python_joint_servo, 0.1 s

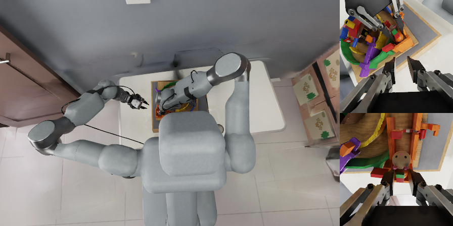R joints 46 87 -101 106 -70 36 -14, 344 101 158, 9 23 -97, -99 9 -7, 27. L joints -19 -18 73 -105 -18 -17 55, 367 178 204, -3 -58 -82, -81 49 -31, 22. Camera -43 50 1316, 31 -1 -95, -5 -100 0
right.servo_j([0.797, 1.514, -1.759, 1.857, -1.230, 0.620, -0.239])
right.gripper.move(0.027)
left.servo_j([-0.332, -0.319, 1.267, -1.826, -0.317, -0.299, 0.959])
left.gripper.move(0.022)

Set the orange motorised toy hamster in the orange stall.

right.servo_j([0.787, 1.518, -1.765, 1.854, -1.234, 0.615, -0.244])
right.gripper.move(0.000)
left.gripper.move(0.023)
